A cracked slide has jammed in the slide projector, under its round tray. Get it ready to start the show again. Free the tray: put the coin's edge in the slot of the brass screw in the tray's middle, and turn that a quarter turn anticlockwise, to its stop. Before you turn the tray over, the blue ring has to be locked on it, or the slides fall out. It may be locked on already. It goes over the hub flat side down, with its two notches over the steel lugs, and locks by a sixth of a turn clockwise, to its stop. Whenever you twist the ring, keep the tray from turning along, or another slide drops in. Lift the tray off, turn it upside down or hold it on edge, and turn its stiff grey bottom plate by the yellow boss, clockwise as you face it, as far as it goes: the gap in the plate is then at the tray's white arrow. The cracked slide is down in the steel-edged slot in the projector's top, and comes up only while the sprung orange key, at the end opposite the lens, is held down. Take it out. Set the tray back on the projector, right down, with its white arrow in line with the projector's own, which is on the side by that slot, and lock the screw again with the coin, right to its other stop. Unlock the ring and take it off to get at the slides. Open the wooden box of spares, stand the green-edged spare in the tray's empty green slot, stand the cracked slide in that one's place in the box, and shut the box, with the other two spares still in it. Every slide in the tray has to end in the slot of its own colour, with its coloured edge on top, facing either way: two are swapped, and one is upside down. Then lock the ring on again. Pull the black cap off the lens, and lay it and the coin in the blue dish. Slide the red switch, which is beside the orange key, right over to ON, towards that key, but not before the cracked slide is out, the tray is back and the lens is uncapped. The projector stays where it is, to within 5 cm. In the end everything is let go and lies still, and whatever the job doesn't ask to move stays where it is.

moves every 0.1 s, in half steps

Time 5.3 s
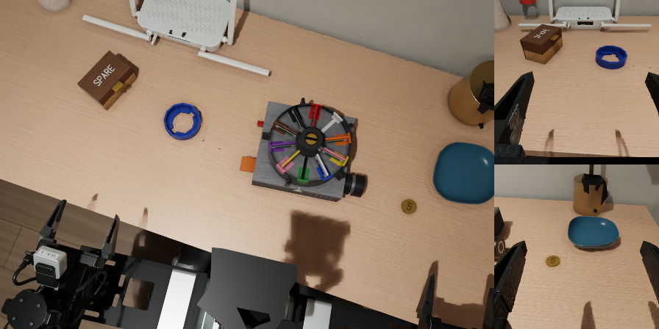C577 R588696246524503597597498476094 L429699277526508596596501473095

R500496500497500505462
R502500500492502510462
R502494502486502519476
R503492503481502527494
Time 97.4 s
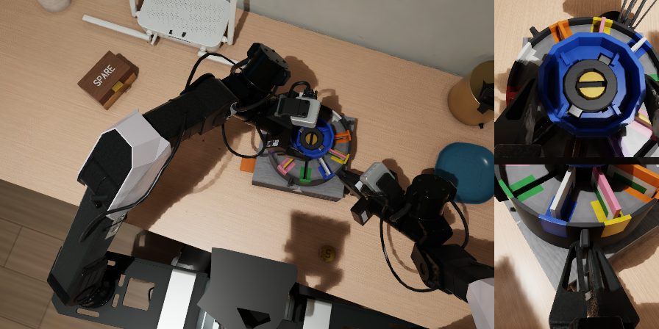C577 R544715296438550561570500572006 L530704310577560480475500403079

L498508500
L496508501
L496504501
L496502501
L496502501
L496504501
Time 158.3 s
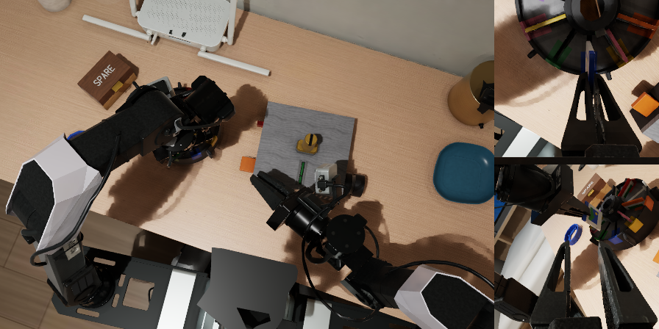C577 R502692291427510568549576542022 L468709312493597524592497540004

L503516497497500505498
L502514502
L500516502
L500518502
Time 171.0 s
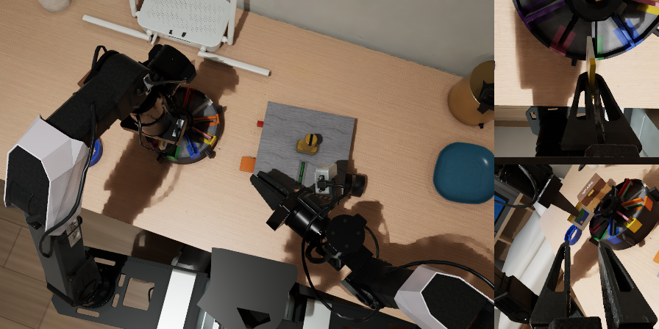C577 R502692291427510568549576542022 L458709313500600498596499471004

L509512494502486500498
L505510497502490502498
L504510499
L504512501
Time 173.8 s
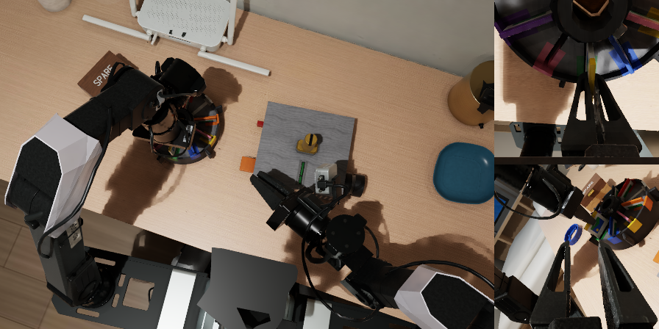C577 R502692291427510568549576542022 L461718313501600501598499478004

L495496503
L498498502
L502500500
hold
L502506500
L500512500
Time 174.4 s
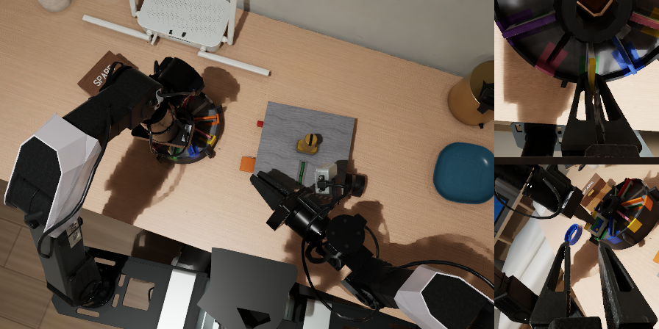C577 R502692291427510568549576542022 L461719313501600501598499478004

L500510502
L500510502
L500514500
L500512500
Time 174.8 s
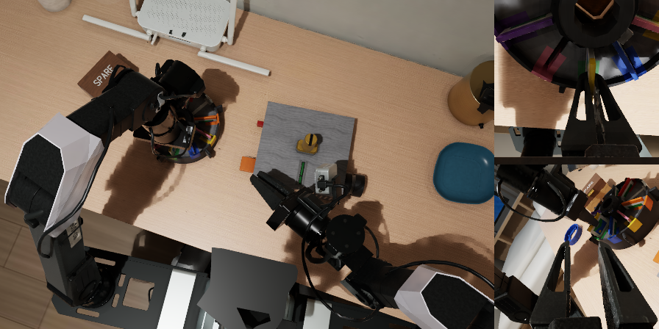C577 R502692291427510568549576542022 L461721313501600501598499478004

L500506500
hold
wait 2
L500508500
L500514498
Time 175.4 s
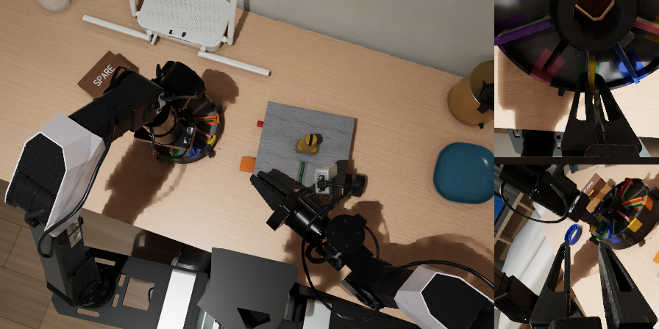C577 R502692291427510568549576542022 L461722313501600501598499479004

L500514498
L500514498
L500516500
L498514498
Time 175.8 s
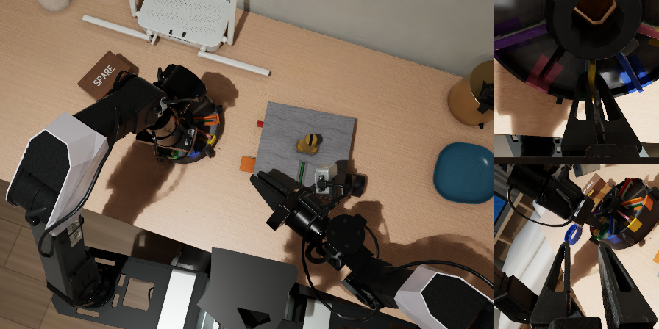C577 R502692291427510568549576542022 L461725313501600501598499479004

L498510498
L498508500
L500504500
hold
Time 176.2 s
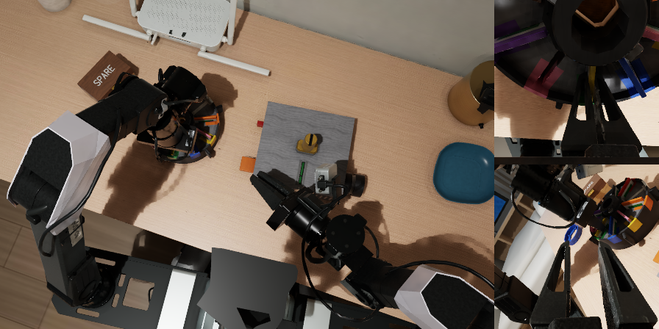C577 R502692291427510568549576542022 L461726313501600501598499479004

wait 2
L498500498500500500518
L498500500500500500518
L500500500500500500512
hold
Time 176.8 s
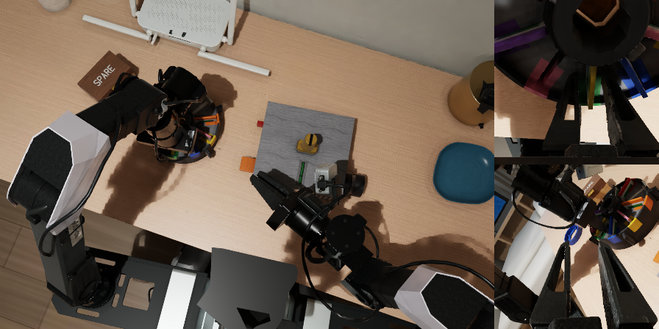C577 R502692291427510568549576542022 L461727313501600501598499479020

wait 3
L500494500
L500490500
L500476500500504500500
L502462502500508500500
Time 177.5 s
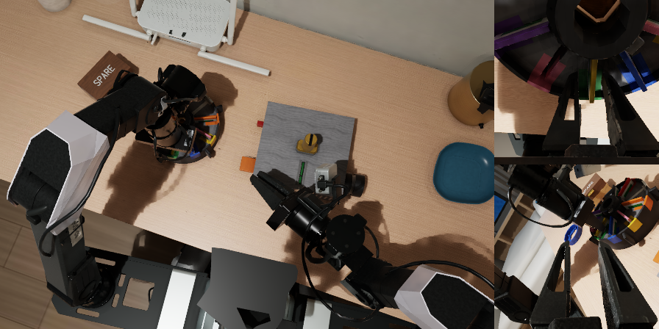C577 R502692291427510568549576542022 L461724313500600500597500477020

L507462505502518498500
L511466506503528493500
L513476503503534493500
L515482503503536493500
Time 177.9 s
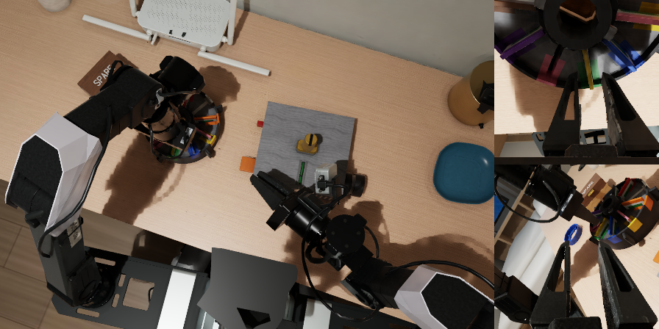C577 R502692291427510568549576542022 L462719314503600502590498457020

L515488503503538493500
L515490503503538493500
L513490503503536493500
L513490503502536491500
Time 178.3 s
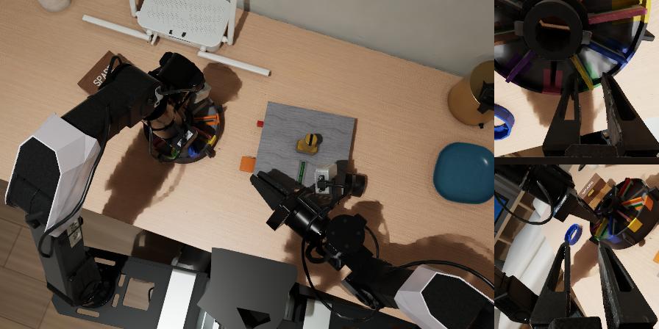C577 R502692291427510568549576542022 L464717315507600502574496433020

L513492503500536492500
L513492503503536493500
L513494505503536493500
L513496503501536494500
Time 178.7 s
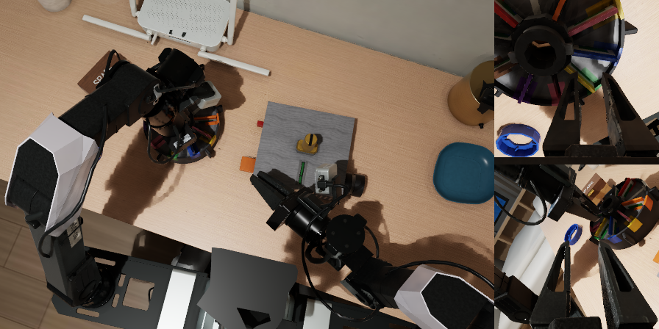C577 R502692291427510568549576542022 L467715315513599501553494415020

L511496506501536494500
L511500504501536494500
L511500504501536494500
L511500504501536496500
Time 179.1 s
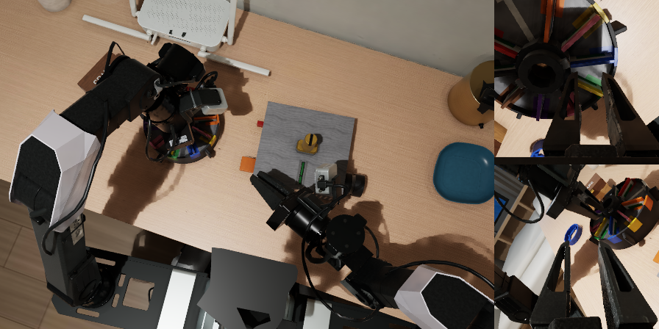C577 R502692291427510568549576542022 L469714316517599499527494404020

L511500506501536496500
L511500504501536494500
L511502504501536494500
L511502504501536494500
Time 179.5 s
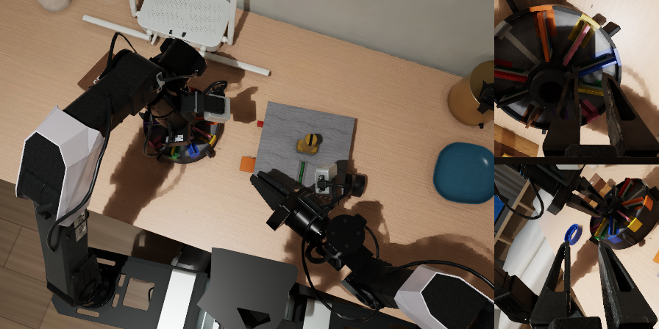C577 R502692291427510568549576542022 L471714317520598496499496400020

L511502506499536494500
L511504506499536496500
L511506506501536496500
L513508503501536494500
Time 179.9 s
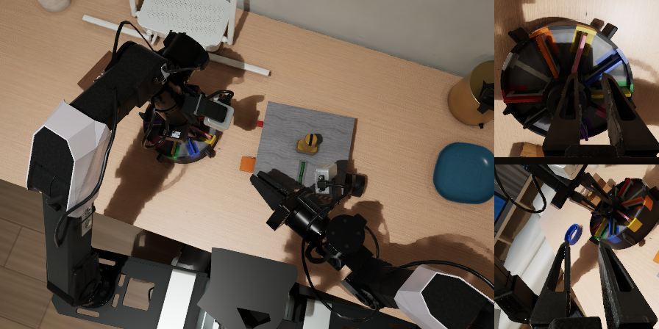C577 R502692291427510568549576542022 L473714318522597492471498404020

L511512504499534494500
L511518504499532496500
L507516503500518498500
L504514499498508498500
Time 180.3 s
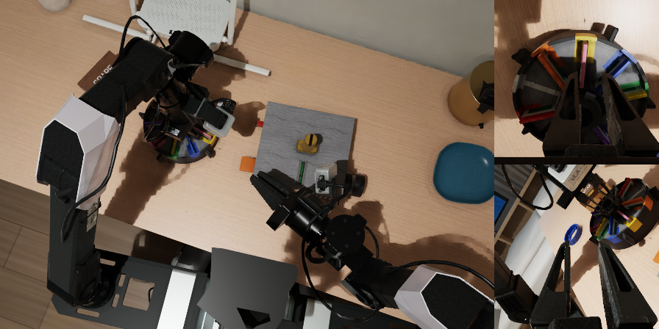C577 R502692291427510568549576542022 L475717319522597488454499411020

L504514499
L502516500500504498500
L502516500500506498500
L502514500498506498500
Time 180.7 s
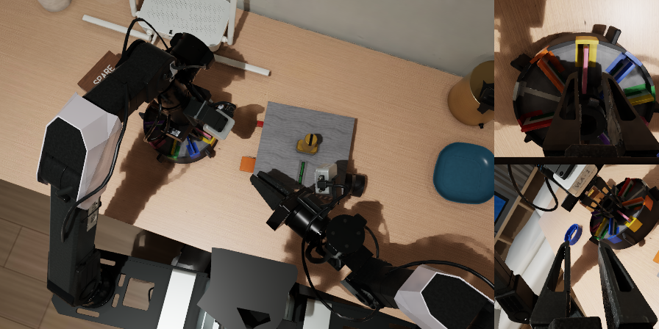C577 R502692291427510568549576542022 L475719319522597488451500413020

L502510500
L502506500
hold
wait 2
L502506500
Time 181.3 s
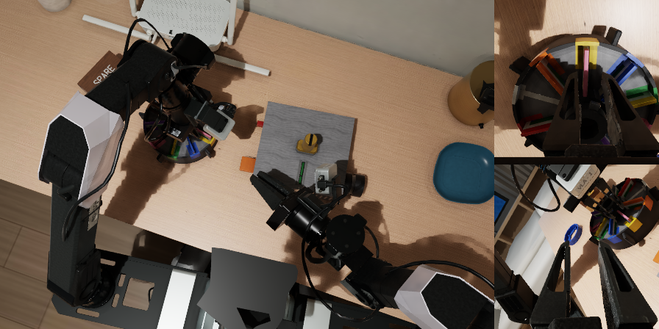C577 R502692291427510568549576542022 L475720319522597487450500413020

L502510502
L502518500
L502520500500502500500
L500518500
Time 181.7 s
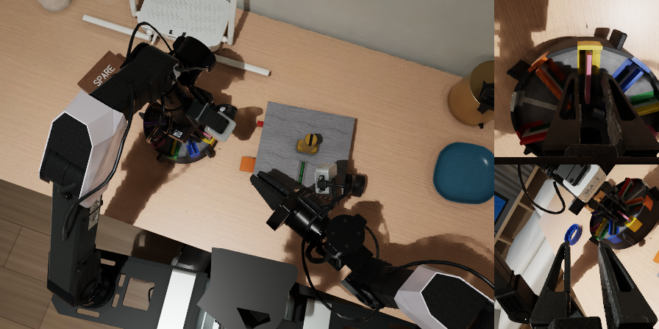C577 R502692291427510568549576542022 L476722319523596487450500414020

L500510500
L500512500
L500514500
L500516500
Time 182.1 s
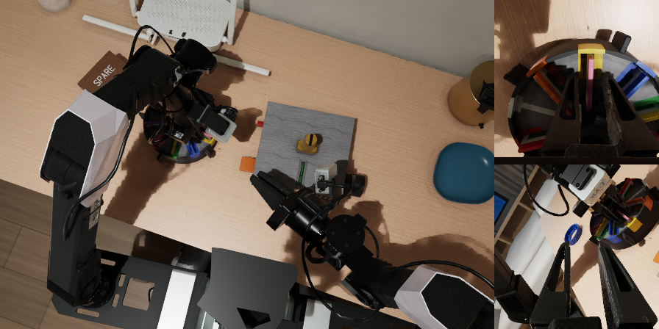C577 R502692291427510568549576542022 L476725319523596487449500414020

L498512500
L498506500
hold
hold
hold
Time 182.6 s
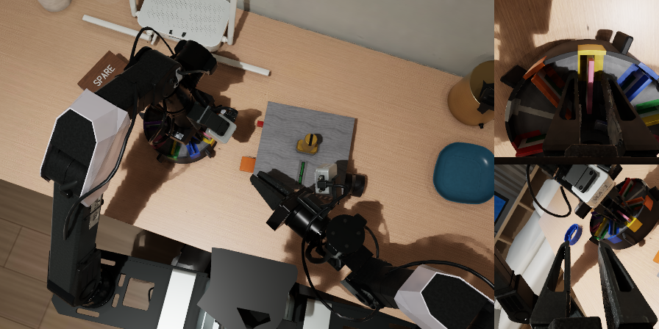C577 R502692291427510568549576542022 L476726319523596486449500414020

L500502500500500500480
L500502500500502500480
L500500500500502500493
hold
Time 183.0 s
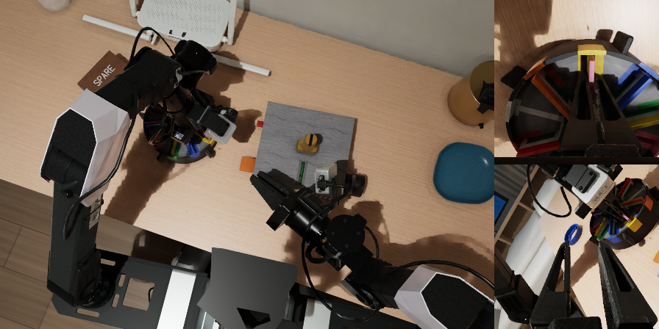C577 R502692291427510568549576542022 L476726319523596486449500414004

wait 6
L500496500
L500490500
L500468500
L500448500
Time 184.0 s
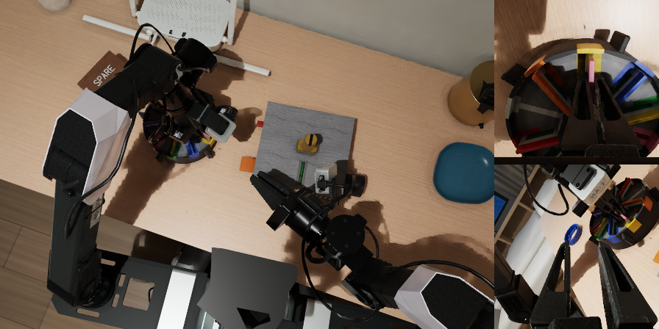C577 R502692291427510568549576542022 L476723319522596484449498414004

L502434502
L503426503
L501438504504494499498
L498452502504488499498
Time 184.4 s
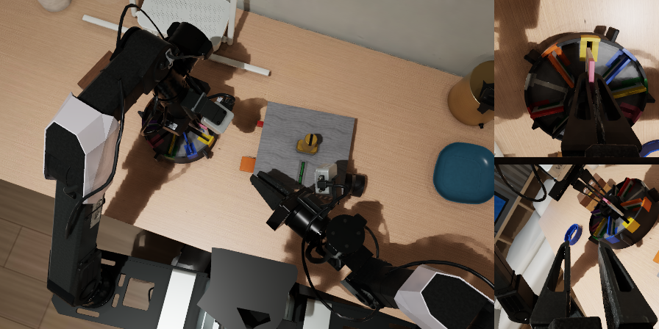C577 R502692291427510568549576542022 L475712319523596486450499413004

L487468499502476500498
L482474500502468500498
L475476499504464499498
L471476500505460497498
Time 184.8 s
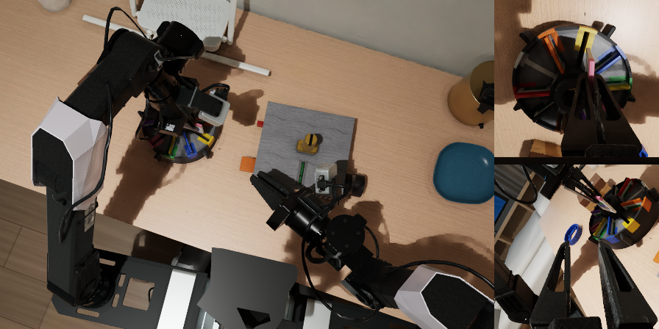C577 R502692291427510568549576542022 L472709319524597490472497404004

L471476498505460497498
L469476499504460499498
L471480498504460499498
L471484500504460499498
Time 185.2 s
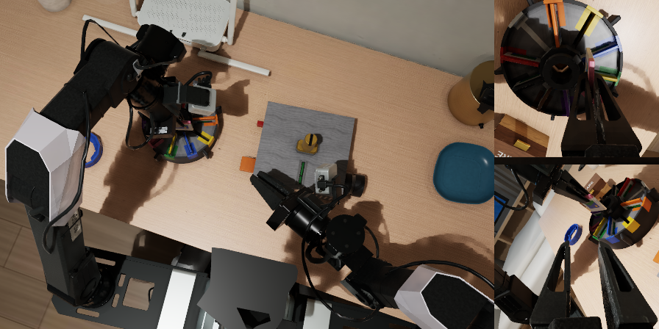C577 R502692291427510568549576542022 L466707319525597497501497400004

L471488498504462499498
L471488498506462499498
L471492498506460499498
L471492498503460497498
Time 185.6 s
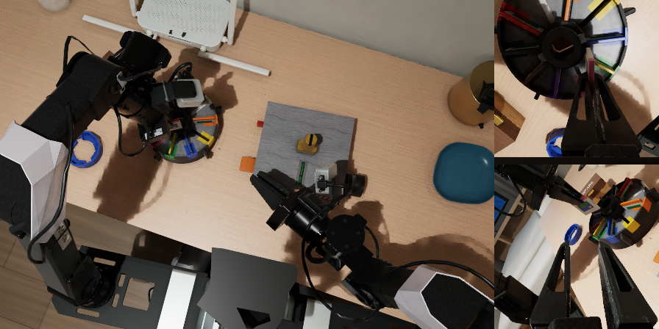C577 R502692291427510568549576542022 L461707319525597505529498404004

L471494498503460497498
L469498499504460499498
L471500498504460499498
L473502498504462499498
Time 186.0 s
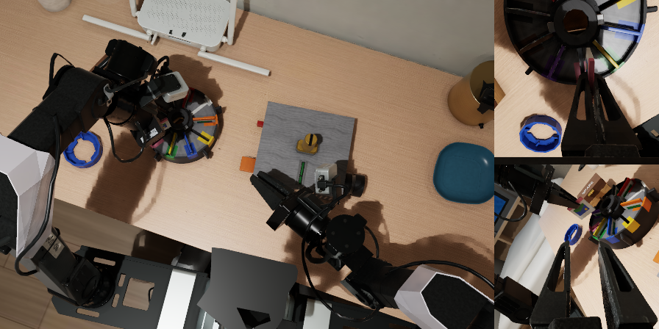C577 R502692291427510568549576542022 L456708318522597512555498416004

L483498498504478499498
L489502498504486499498
L492508502504486499498
L494510499502488500498
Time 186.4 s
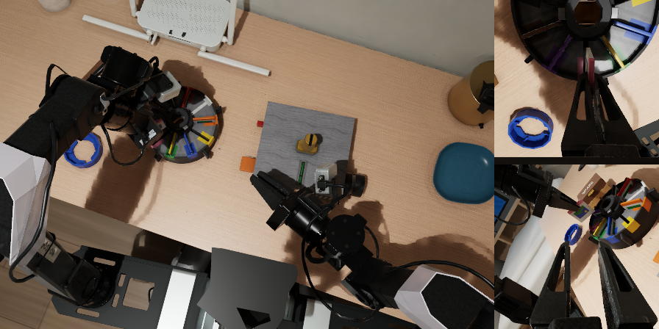C577 R502692291427510568549576542022 L454710318521597515563499423004

L498510498502492500498
L500508500
L502510498
L504508499
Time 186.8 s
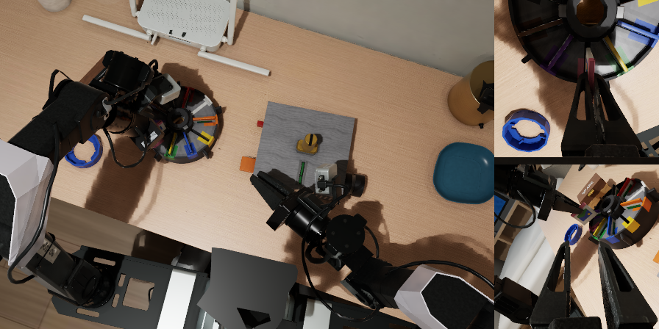C577 R502692291427510568549576542022 L453713318520597516565499424004

hold
hold
hold
hold
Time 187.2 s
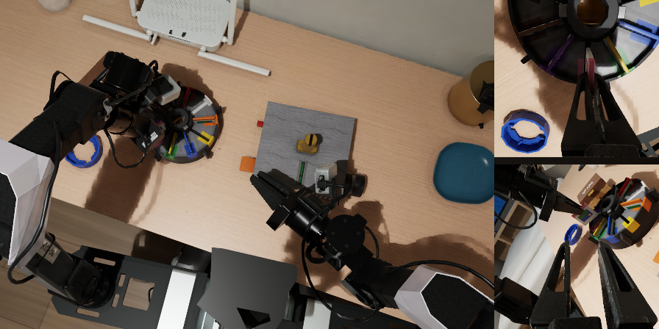C577 R502692291427510568549576542022 L453713318520597516566499425004

hold
hold
hold
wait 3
L498502500500504500498
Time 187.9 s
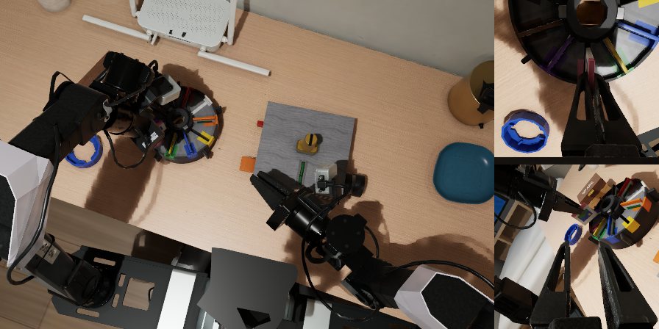C577 R502692291427510568549576542022 L454713318520596517566499424004

L498504502502506498498
L500510502
L500514500
L500510500
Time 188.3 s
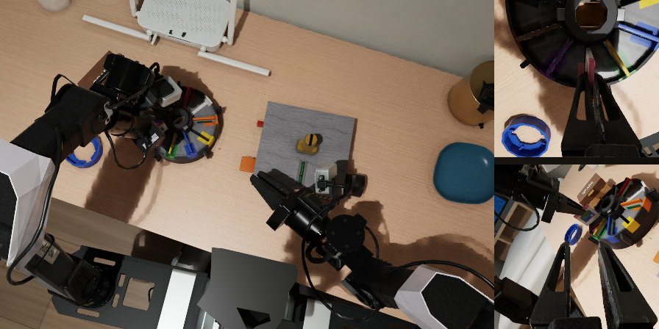C577 R502692291427510568549576542022 L454714318521596517564500423004

L502510502
L505510503
L502514502
L502514502
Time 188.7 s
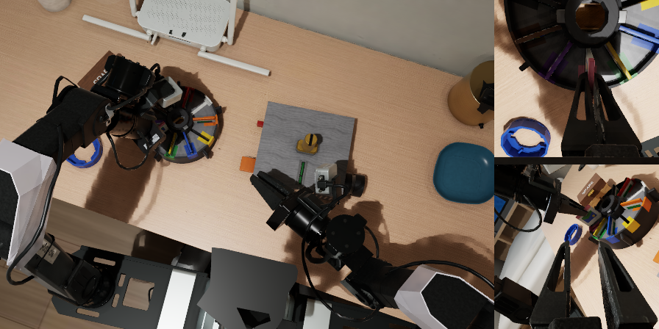C577 R502692291427510568549576542022 L454716319522596518564500423004

L500514502
L500512502
L500508502
L500504502
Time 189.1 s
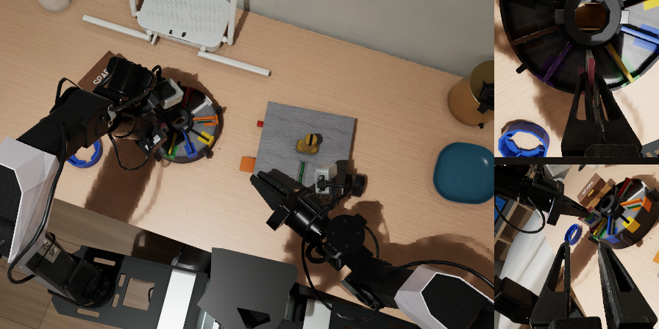C577 R502692291427510568549576542022 L454717319522596518564500423004

hold
hold
L500504500
L502506500
L502510500
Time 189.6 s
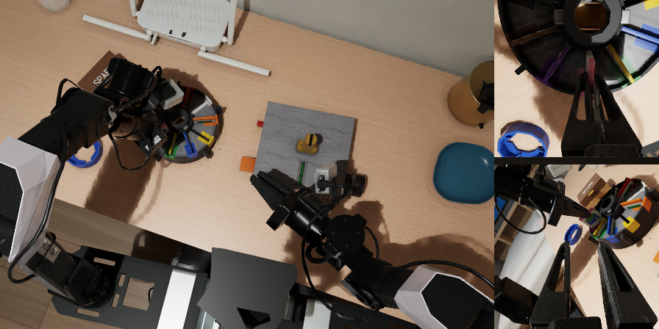C577 R502692291427510568549576542022 L454718319522596518564500423004

L500512500
L500514500
L500516500
L500512500
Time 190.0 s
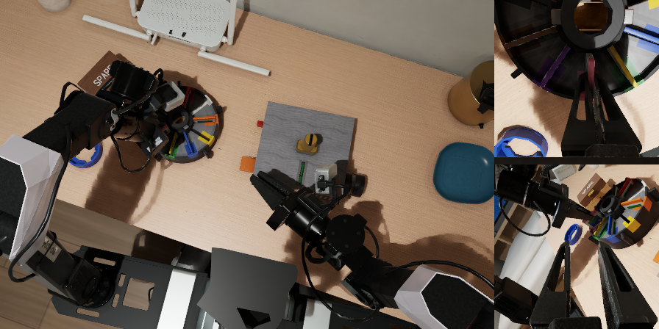C577 R502692291427510568549576542022 L454720319522596518564500423004

L500506500
hold
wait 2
L500508500
L498514500
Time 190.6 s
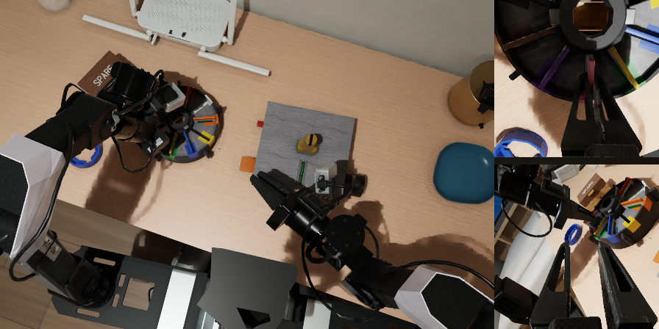C577 R502692291427510568549576542022 L455722319522596518564500423004

L498516498
L498516498
L500516498
L500514498
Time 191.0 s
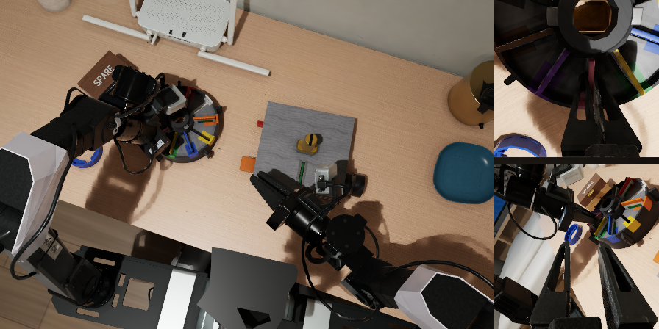C577 R502692291427510568549576542022 L455725319522596518564500423004

L498510498
L498510498
L498506500
hold
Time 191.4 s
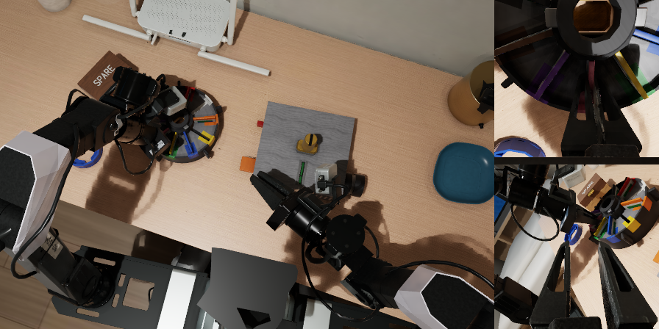C577 R502692291427510568549576542022 L454726319522596518564500423004

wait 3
L500502498500500502518
L500502498500500502518
L500502498498500500512
hold
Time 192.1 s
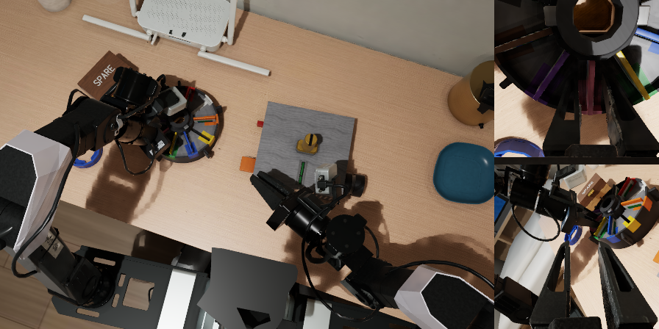C577 R502692291427510568549576542022 L454727318522596517564500423020

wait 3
L500496498
L500492500
L502478500500498500500
L504468501500496500500
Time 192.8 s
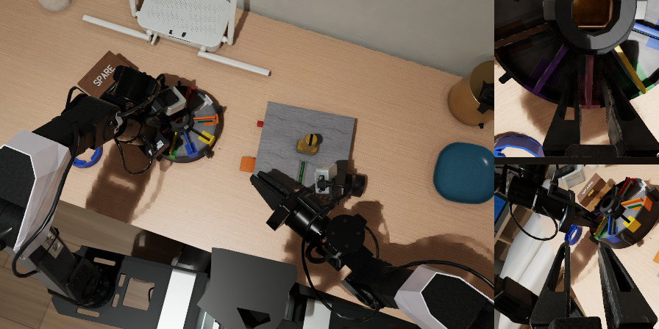C577 R502692291427510568549576542022 L454725318521597515564498424020

L506466501498486502500
L510468498495478505500
L515476495491474506500
L517486494491472506500
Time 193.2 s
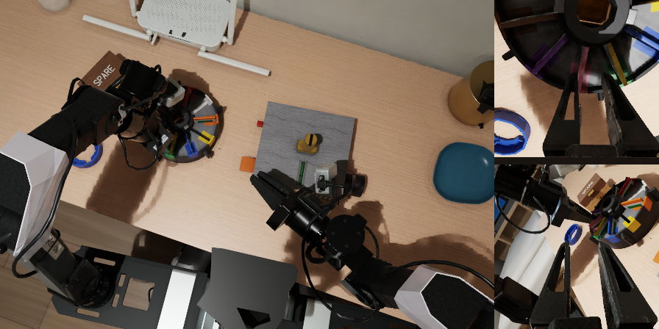C577 R502692291427510568549576542022 L455719317514598514577497437020

L517492492490470508500
L516494490488470509500
L519494492487470507500
L517496492487470507500
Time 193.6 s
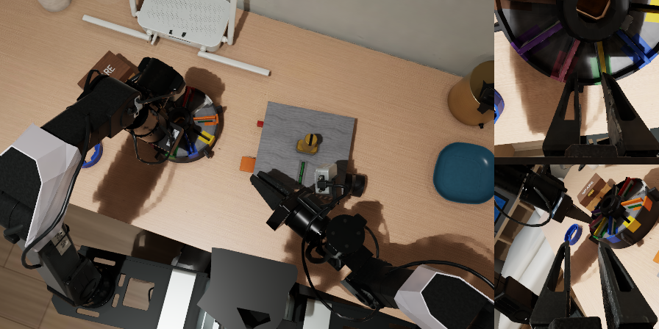C577 R502692291427510568549576542022 L457718315507600507590497457020

L515500493488472509500
L515502493488474509500
L511510496493484506500
L508516500497492503500
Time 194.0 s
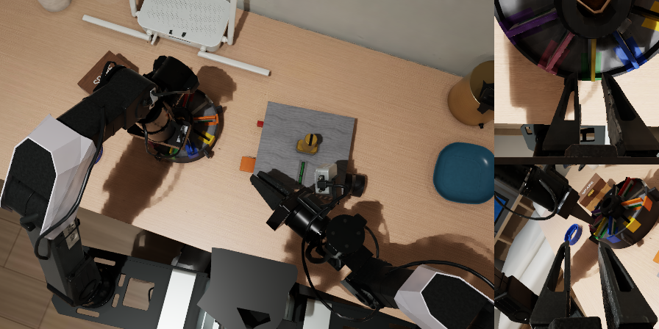C577 R502692291427510568549576542022 L459718313501600501596499472020

L504516499497494503500
L504514499
L504508499
hold
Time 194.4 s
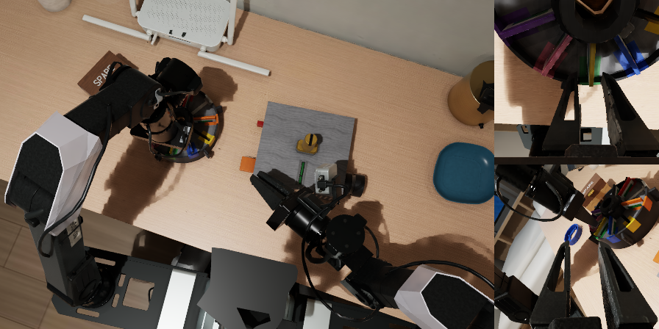C577 R502692291427510568549576542022 L460720313500600499597499474020

hold
hold
L503504503502498500500
L503508503
L502516502
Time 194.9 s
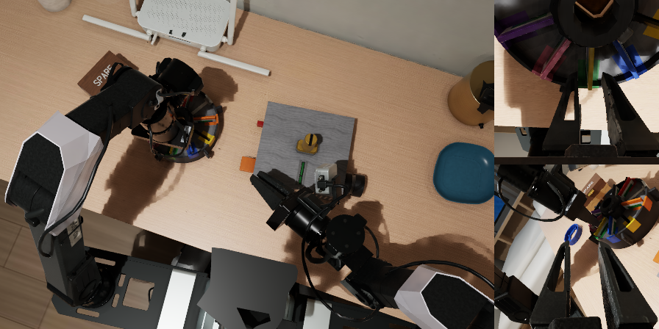C577 R502692291427510568549576542022 L460721314501600500597499475020

L502518502500498500500
L502518500
L500510502
L500510500
